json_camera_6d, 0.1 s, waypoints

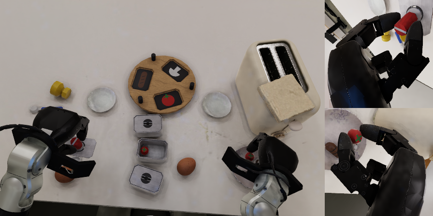R 222 123 639, -18 28 94, 39 -86 33, 21, tips 5 72 130, 3 101 126, -40 44 61. L -205 82 593, -1 49 87, -45 77 -45, 18, tips -2 -75 129, -2 -98 132, -41 -42 56. Camera 677, 0 -45 -89
{"right": {"position": [0.222, 0.123, 0.639], "rotation": [-0.903, -0.428, -0.039, 0.392, -0.858, 0.332], "gripper": 0.021, "thumb": [0.005, 0.072, 0.130], "index": [0.003, 0.101, 0.126], "middle": [-0.040, 0.044, 0.061]}, "left": {"position": [-0.205, 0.082, 0.593], "rotation": [0.894, 0.395, -0.210, -0.448, 0.775, -0.446], "gripper": 0.018, "thumb": [-0.002, -0.075, 0.129], "index": [-0.002, -0.098, 0.132], "middle": [-0.041, -0.042, 0.056]}}

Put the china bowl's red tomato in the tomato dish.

{"right": {"position": [0.203, 0.122, 0.640], "rotation": [-0.941, -0.328, -0.084, 0.279, -0.891, 0.359], "gripper": 0.012, "thumb": [0.005, 0.072, 0.130], "index": [0.003, 0.101, 0.126], "middle": [-0.040, 0.044, 0.061]}, "left": {"position": [-0.205, 0.082, 0.593], "rotation": [0.893, 0.398, -0.210, -0.450, 0.773, -0.447], "gripper": 0.000, "thumb": [-0.002, -0.075, 0.129], "index": [-0.002, -0.099, 0.132], "middle": [-0.041, -0.042, 0.056]}}
